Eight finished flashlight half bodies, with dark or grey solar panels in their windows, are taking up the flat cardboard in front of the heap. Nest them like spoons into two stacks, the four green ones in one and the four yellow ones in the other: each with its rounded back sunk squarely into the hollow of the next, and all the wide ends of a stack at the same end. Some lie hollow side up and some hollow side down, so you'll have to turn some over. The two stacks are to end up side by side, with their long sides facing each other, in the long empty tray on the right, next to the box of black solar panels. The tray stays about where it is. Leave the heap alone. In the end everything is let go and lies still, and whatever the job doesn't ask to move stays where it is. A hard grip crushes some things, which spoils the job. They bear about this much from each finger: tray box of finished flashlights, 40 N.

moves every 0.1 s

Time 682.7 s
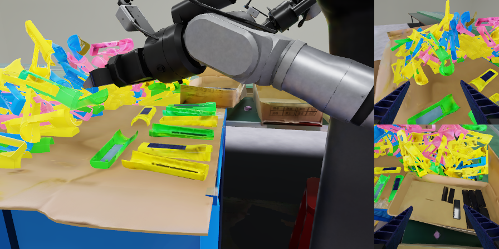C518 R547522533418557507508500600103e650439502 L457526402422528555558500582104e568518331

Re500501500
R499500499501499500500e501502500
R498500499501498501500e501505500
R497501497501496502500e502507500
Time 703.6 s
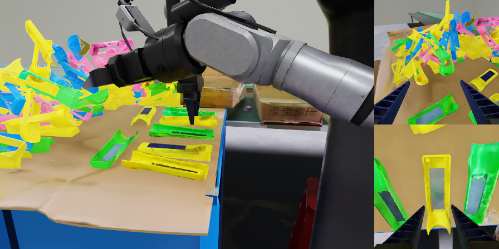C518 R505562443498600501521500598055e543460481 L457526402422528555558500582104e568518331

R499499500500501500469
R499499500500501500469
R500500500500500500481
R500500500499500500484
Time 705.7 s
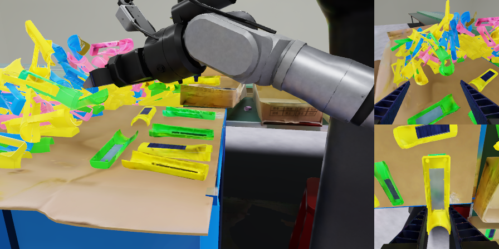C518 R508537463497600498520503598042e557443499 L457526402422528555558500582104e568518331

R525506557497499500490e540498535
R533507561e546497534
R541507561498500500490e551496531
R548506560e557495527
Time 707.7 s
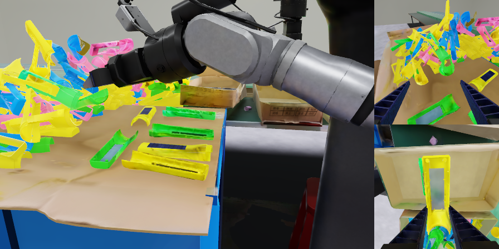C518 R597534527499600500514500599041e640424503 L457526402422528555558500582104e568518331

hold
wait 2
R499505501e498501502
R496519506500501501490e489505510
R495537511e478512519
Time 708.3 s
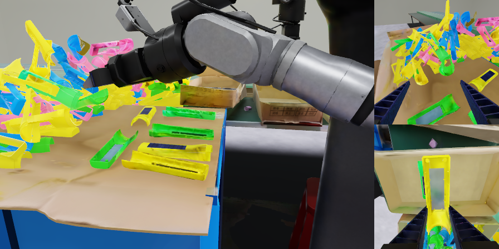C518 R595539529497600500514500599041e637426506 L457526402422528555558500582104e568518331

R499552513499502499490e469520524
R504561512e465527525
R509564511e466531522
R513559507501500498490e470532517
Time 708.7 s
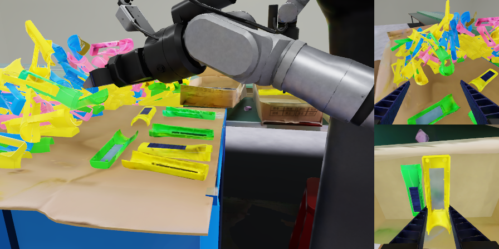C518 R595564533497600499515501599041e624436515 L457526402422528555558500582104e568518331

R513547504e477527511
R510530502501499499490e486518506
R506512502e495507502
R503502501
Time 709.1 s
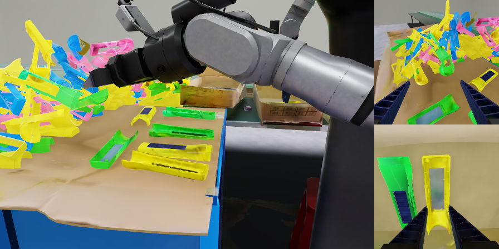C518 R598574533498600500514500599041e619442518 L457526402422528555558500582104e568518331

hold
hold
hold
R500500500500500500515
R500500500500500500515
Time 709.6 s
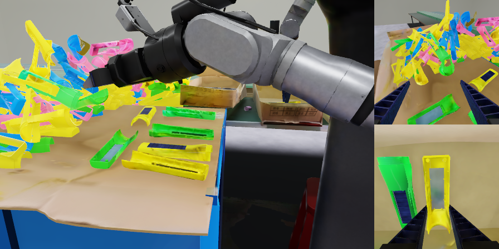C518 R598574533498600500514500599048e619442518 L457526402422528555558500582104e568518331

R500500500500500500511
hold
hold
hold
R500496502e502498499
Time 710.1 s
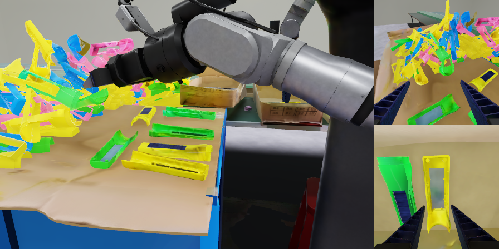C518 R599574534498600500514500599055e620442518 L457526402422528555558500582104e568518331

R500484505500502500500e509491497
R499469508500503500500e517482493
R499455511500503501500e522475489
R498445511e524470485
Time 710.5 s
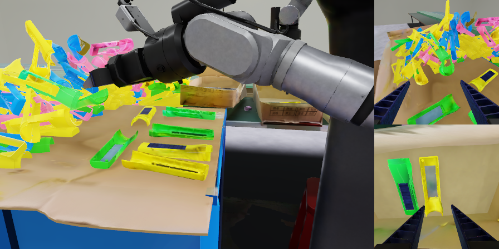C518 R600559537498600500518500598055e626434514 L457526402422528555558500582104e568518331

R499441510500499501500e522468482
R498443506500497500500e517470482
R500452504501497500500e512475484
R499470501e507484489
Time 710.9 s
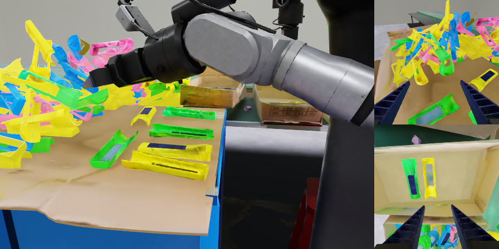C518 R600538540498600501515499599055e633423507 L457526402422528555558500582104e568518331

R499488499e502494496
R499498498
hold
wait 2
L501500504501501499500e498500500
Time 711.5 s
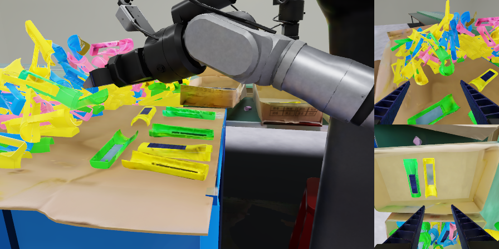C518 R600536540498600501515499599055e634422506 L457526402422528556558500581104e567518331

L503499514503503497500e494501501
L507497528507505495500e487502502
L513495542510508492500e481503503
L519495553511511489500e474503504
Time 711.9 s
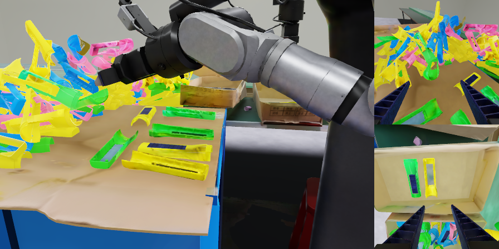C518 R599536540498600501515499599055e634422506 L461525415430529565564485575104e561518332

L525493561512513486500e468503506
L534493566511515483500e463501508
L542493567509517481500e459499510
L549495564506518480500e456496511
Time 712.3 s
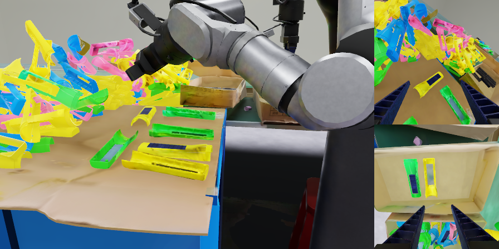C518 R599536540498600501515499599055e634422506 L476522441454533583570456556104e546518335

L555499558502518479500e453493513
L560504549498517478500e452489514
L560509537493516478500e451484516
L558515524487514479500e451480517
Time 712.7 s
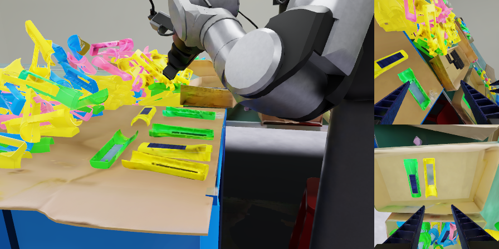C518 R599536540498600501515499599055e634422506 L501525459488547587562435544104e527513341

L551520511483511481500e452475518
L543525499479508483500e454471518
L531529486475504486500e457468518
L518528476473500490500e461465517
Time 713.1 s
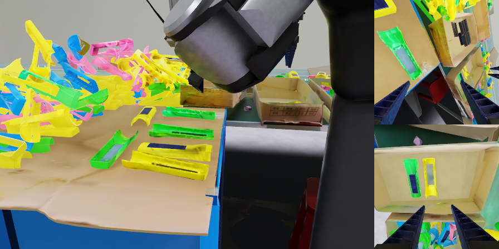C518 R599536540498600501515499599055e634422506 L518535457510573568549437560104e509502348

L506526468472495493500e465463515
L494523463473492497500e469462513
L485518460474490500500e474461512
L478512458475487501500e478462511
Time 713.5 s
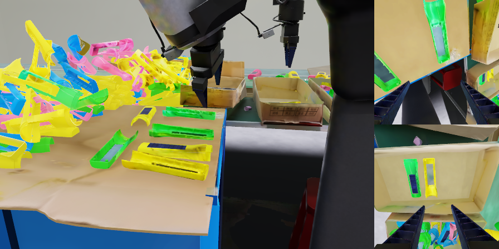C518 R599536540498600501515499599055e634422506 L516544441508593537536463586104e497486353

L474506459477485503500e482463509
L472501462480485505500e485466508
L473497466483486506500e489470506
L475495470486487505500e492474504
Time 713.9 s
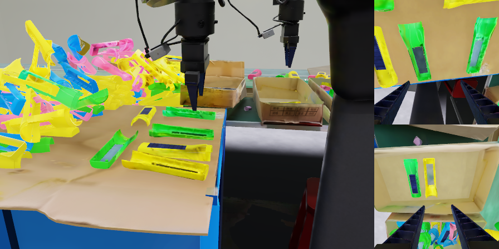C518 R599536540498600501515499599055e634422506 L505544426498599511517490598104e491474356

L479494476489489505500e494479503
L483495482492492504500e496484502
L491497490496496502500e498490501
L495498495e499496500
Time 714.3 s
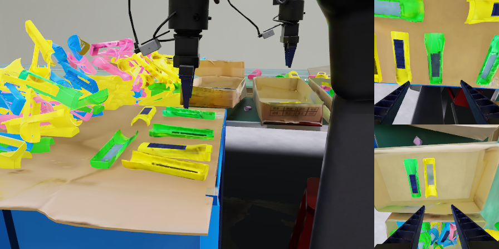C518 R599536540498600501515499599055e634422506 L500543420493600501507499600104e489468357

L499499498
hold
hold
hold
L499515500499500500460
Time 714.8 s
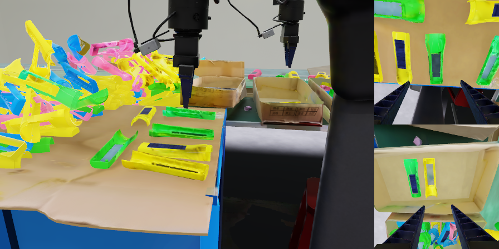C518 R599536540498600501515499599055e634422506 L500543420493600501507500600097e490468357

L499528501500500500460
L501527500500500500467
L501521500499500500486
L501520501500500499495
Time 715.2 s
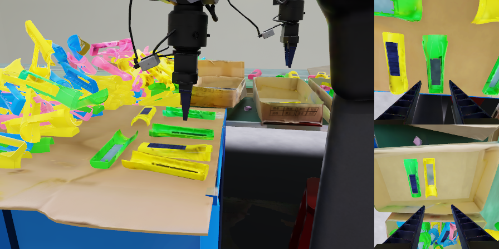C518 R599536540498600501515499599055e634422506 L499553420492600501507500600057e491472357

L501519500
L501515499
L502509501
L501508501
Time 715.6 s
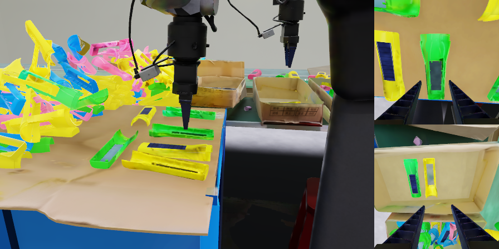C518 R599536540498600501515499599055e634422506 L499558420493600501506500600057e492475357

L501508501
L501509500
L501509500
L501509500
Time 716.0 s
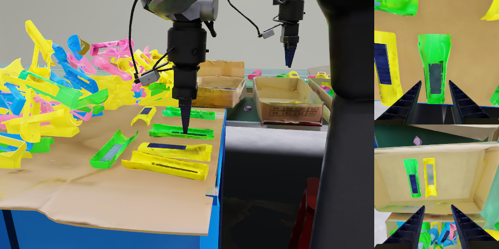C518 R599536540498600501515499599055e634422506 L499561420493600501506500600057e492476357

L502508500
L501505500
L501503500
L501502501
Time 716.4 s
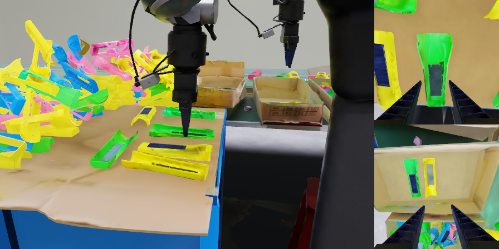C518 R599536540498600501515499599055e634422506 L499562420493600501507500600057e492477357

hold
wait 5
L500500500500500500469
L500500500500500500469
L500500500500500500481
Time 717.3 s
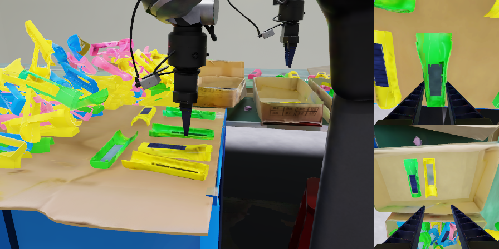C518 R599536540498600501515499599055e634422506 L499562420493600501507500600042e492477358

L500500500500500500485
L500500500500500500485
L500500500500500500485
L499481501e497491500
L500448501e491474499
L497437502e490469498
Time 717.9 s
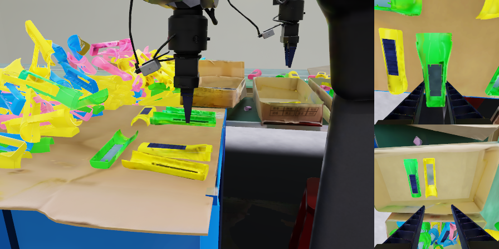C518 R599536540498600501515499599055e634422506 L500550420494600500507500600042e491473357

L497464502e495482499
L499491500
hold
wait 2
L501499500e500500501
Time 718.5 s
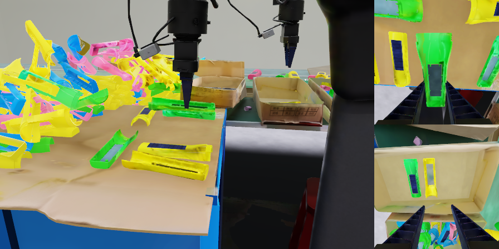C518 R599536540498600501515499599055e634422506 L500545421493600501507499600042e490469357

L507500503501502497490e501503501
L515500509503506494490e502508501
L523500515505508490490e504514502
L529499520507509487490e506517502
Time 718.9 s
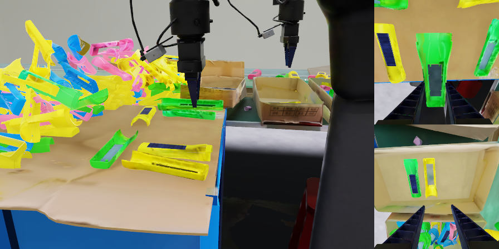C518 R599536540498600501515499599055e634422506 L507545425504600506516494599042e491473357

L533497523509510485490e507520501
L536493526512512483490e509523501
L537489528515512482490e511526500
L536484530517511481490e513528499
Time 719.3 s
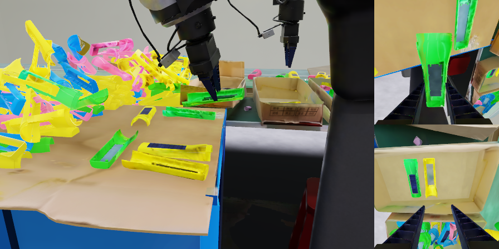C518 R599536540498600501515499599055e634422506 L522541435530593520530471591042e495482358

L534479531520510481490e515528499
L528475531523508481490e517529498
L522471530524507482490e519529497
L515468529526504483490e520528498
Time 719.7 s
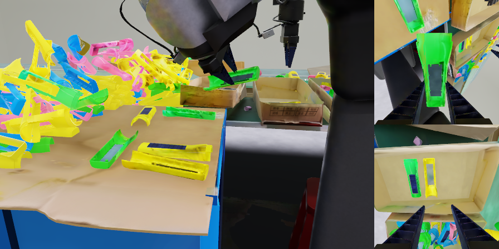C518 R599536540498600501515499599055e634422506 L533531447556571542529435570042e502494357

L507466526527501484490e521527496
L498467522527499486490e523526495
L491467519527496488490e523524496
L484470515526493490490e523522495
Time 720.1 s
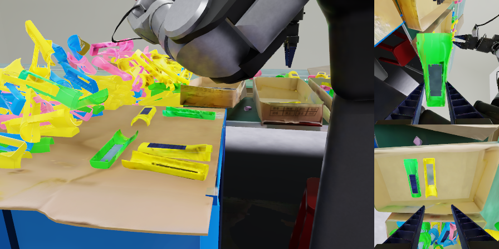C518 R599536540498600501515499599055e634422506 L532517456566538565515409539042e511504355

L479474510524491491490e523519495
L476478507521490492490e521517496
L475483503518490494490e519514497
L476486500515490496490e517511497
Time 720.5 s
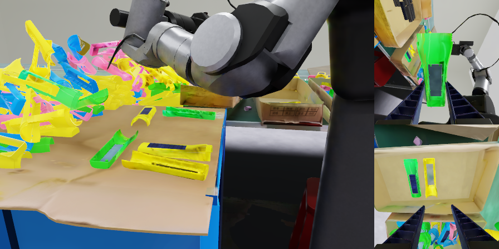C518 R599536540498600501515499599055e634422506 L523508458559511580503401511042e519510354

L478490499512491497490e514509497
L483493499509493498490e510506498
L490497499505496498490e506504499
L496499499e503502500
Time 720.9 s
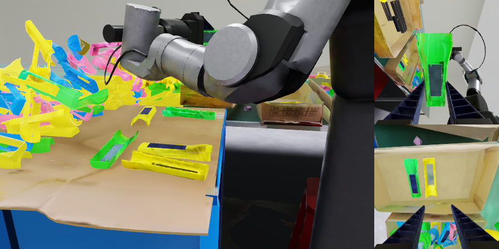C518 R599536540498600501515499599055e634422506 L518506458552501585500400501042e523512353

hold
hold
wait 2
R496502498499499500500e498502502
R484506490496498501500e493506506
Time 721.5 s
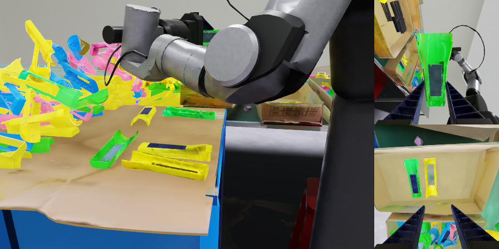C518 R598537539498600499514501599055e633423507 L518506458552500585500400500042e523513353

R468512477492498504500e488512511
R455517463488498506500e484517515
R445520449484499508500e481524517
R436519435480500510500e480532518
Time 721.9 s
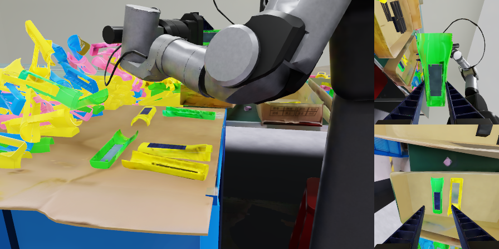C518 R579544520488597479511522597055e626432513 L518506458552500585500400500042e523513353

R432514423476501511500e481539516
R429505415473504512500e484546513
R432494412469507513500e490552509
R434481416467510514500e495555503
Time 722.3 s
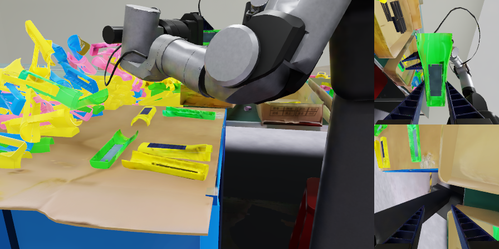C518 R550544485469576443510562578055e621450518 L518506458552500585500400500042e523513353

R438468427467513513500e501556497
R442456443466515513500e506555491
R448448463467517513500e510551486
R457447484470518511500e514546482
